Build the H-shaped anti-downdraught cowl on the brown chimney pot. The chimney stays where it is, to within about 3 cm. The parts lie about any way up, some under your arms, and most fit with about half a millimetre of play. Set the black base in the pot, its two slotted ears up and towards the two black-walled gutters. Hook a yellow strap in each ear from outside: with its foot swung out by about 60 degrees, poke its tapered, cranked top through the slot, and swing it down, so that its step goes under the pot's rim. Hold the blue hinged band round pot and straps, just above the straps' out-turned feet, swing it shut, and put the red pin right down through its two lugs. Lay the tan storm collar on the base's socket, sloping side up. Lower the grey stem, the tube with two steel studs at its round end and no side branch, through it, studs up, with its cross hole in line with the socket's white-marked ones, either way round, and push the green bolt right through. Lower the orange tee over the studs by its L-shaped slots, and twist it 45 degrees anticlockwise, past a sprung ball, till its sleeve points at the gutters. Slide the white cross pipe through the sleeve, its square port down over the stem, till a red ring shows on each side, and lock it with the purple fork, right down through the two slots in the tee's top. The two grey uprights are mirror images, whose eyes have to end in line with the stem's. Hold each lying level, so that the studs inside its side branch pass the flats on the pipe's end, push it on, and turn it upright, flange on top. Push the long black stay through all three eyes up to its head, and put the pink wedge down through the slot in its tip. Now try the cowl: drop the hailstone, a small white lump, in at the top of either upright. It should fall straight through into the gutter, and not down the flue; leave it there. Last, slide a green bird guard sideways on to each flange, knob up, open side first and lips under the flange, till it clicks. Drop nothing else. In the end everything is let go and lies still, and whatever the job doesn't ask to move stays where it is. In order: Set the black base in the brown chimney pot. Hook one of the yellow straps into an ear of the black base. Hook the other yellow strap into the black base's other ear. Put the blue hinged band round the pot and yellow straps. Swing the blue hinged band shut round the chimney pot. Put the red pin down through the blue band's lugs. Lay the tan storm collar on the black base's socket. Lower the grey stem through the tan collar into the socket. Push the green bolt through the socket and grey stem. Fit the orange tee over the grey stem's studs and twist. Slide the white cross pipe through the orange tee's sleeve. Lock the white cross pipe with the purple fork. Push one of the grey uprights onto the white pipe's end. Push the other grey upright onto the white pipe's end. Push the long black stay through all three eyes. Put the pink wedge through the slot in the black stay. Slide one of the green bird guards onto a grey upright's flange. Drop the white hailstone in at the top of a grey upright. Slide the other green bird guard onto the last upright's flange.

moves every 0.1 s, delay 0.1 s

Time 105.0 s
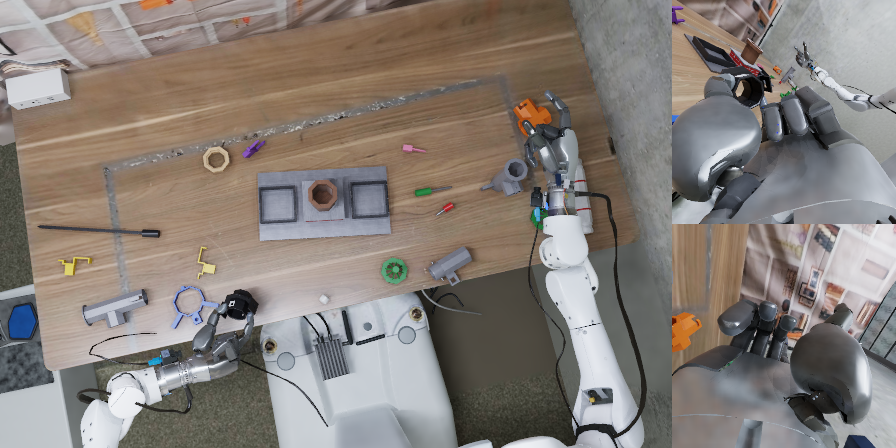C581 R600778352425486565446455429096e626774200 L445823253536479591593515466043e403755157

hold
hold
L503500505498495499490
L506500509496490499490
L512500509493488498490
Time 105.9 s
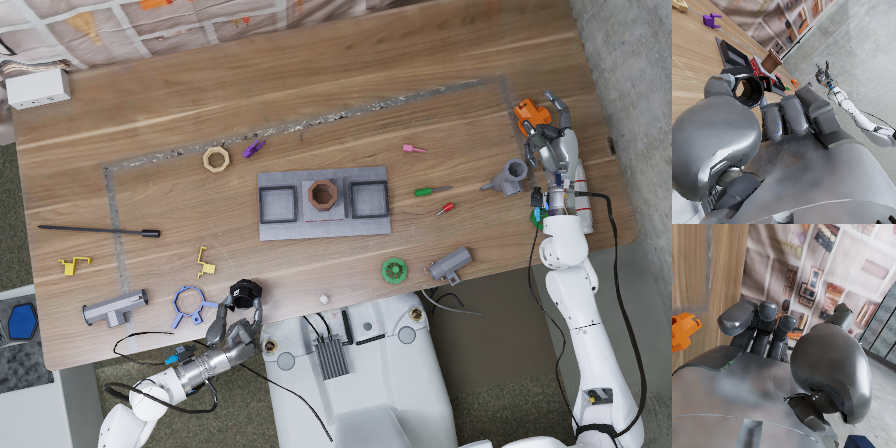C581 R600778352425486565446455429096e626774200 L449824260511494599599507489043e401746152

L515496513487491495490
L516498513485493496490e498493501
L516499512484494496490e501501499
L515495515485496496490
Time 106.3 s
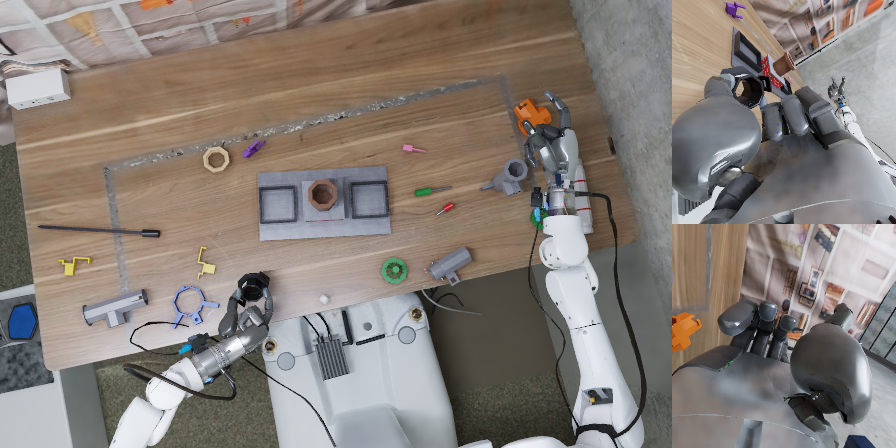C581 R600778352425486565446455429096e626774200 L454825265497515599600499503043e399742153

L514494516485498496490
L513494517484500497490
L513496516483501498490e504524516
L512495516483502499490e506530523
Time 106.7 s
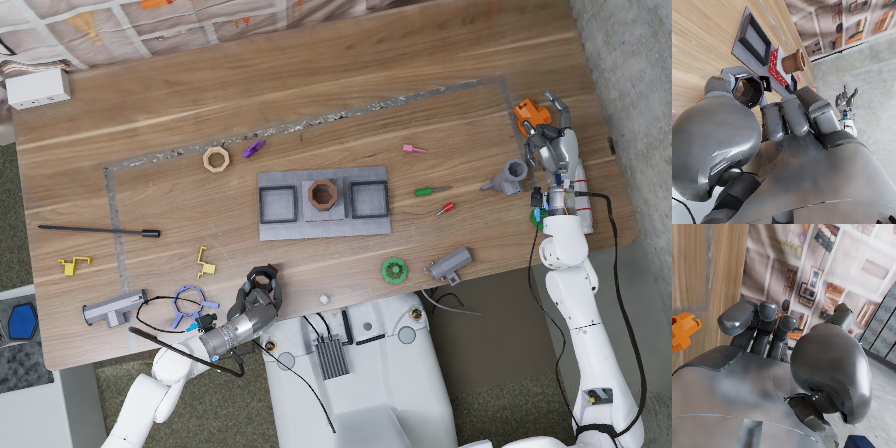C581 R600778352425486565446455429096e626774200 L458825270495540592600496507043e399745157

L512493518484502498490
L510493520485504500490
L510497517484505501490
L509501515486505501490
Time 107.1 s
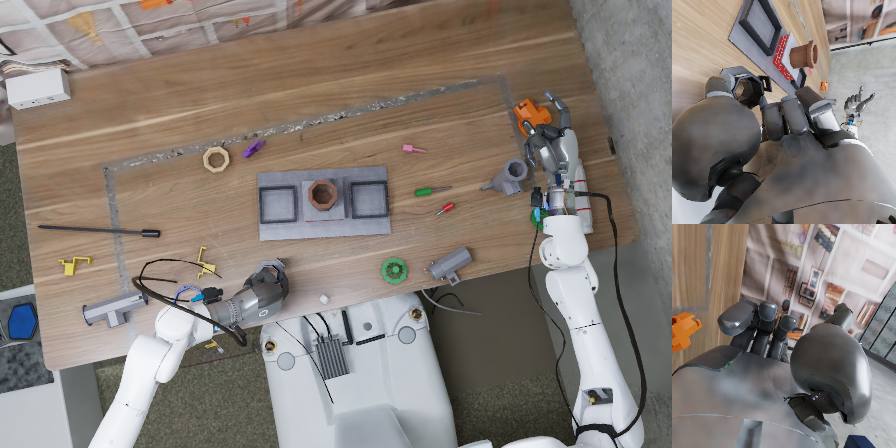C581 R600778352425486565446455429096e626774200 L463824275499561579600496504043e401755170

L507504512490504501490
L504505507494503501490
L502506503497501500490
L501507502
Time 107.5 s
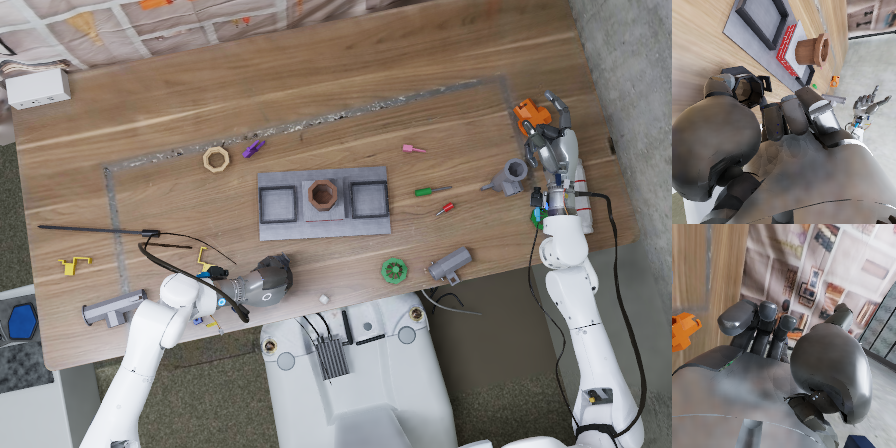C581 R600778352425486565446455429096e626774200 L465826278502570571600498500043e404758183

L501509500
L502508500e498496503
L501508500e498495503
L498507500
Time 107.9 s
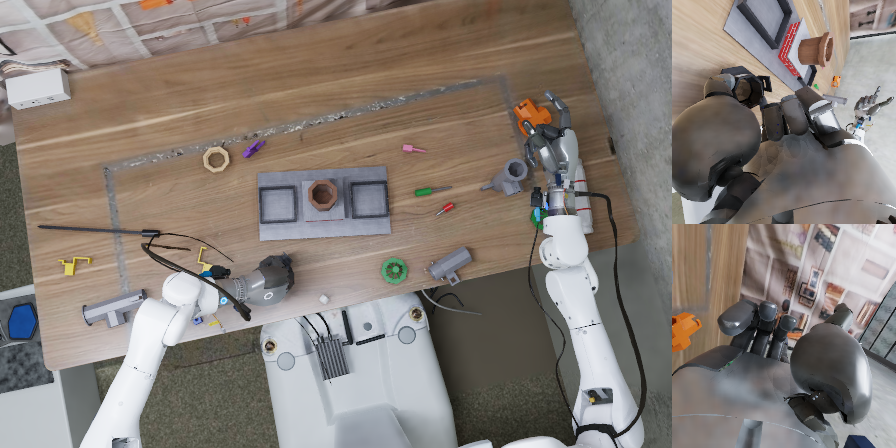C581 R600778352425486565446455429096e626774200 L465828278502571570600497500043e404758183

L499504500
hold
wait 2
L499502501
L499504501
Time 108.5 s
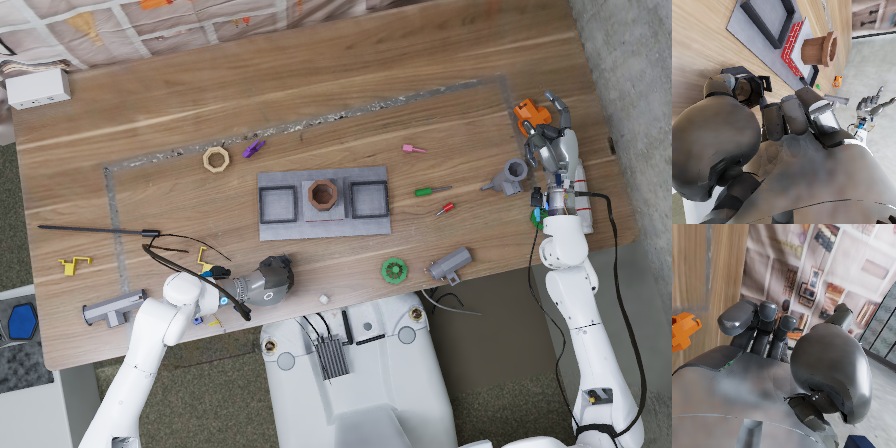C581 R600778352425486565446455429096e626774200 L465830278502571570600498500043e404758184

L499505501
L500505500
L501503500
L501502500
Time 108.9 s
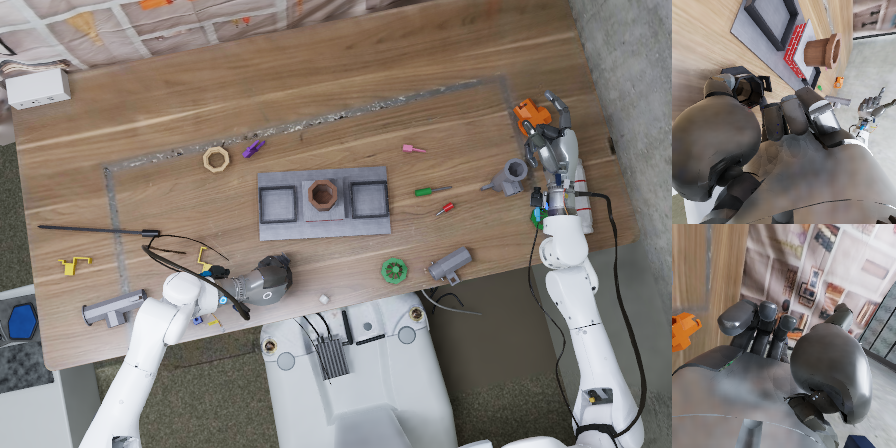C581 R600778352425486565446455429096e626774200 L464831279501571570600498500043e404758184

L502501500
hold
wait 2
L501500500500501500514
hold
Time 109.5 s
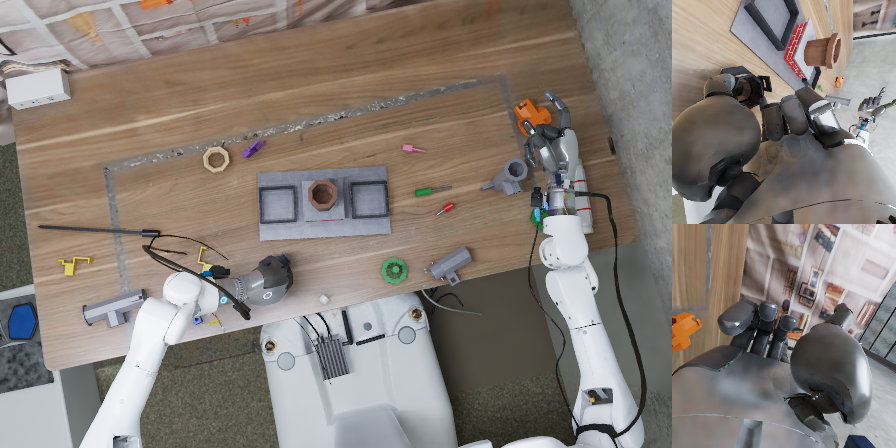C581 R600778352425486565446455429096e626774200 L465832279502571570600498499043e404758184

L502500501500500500509
L503500501
L503500500500500500506
L503500500500500500507
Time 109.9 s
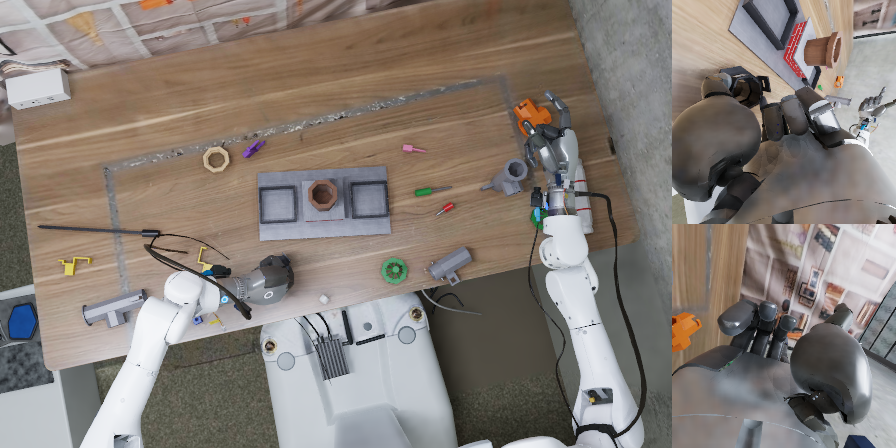C581 R600778352425486565446455429096e626774200 L465832279502571570600498499051e404759184

L502500500500500500510
L501500499500500500508e497494501
L501499499500500500505e497494501
L499500500
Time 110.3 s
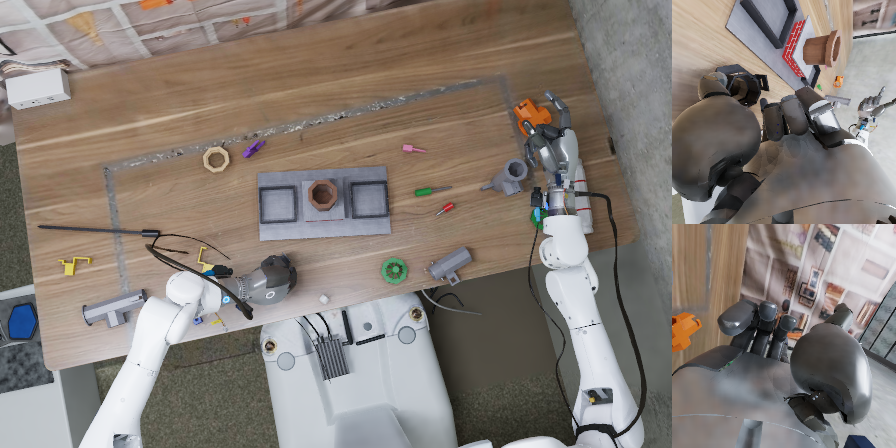C581 R600778352425486565446455429096e626774200 L466832279502571570600498499061e404758185

hold
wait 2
R485502497501496497500 L494491499
R471504494502492495500 L489481500
R474504495501493496500 L489481502
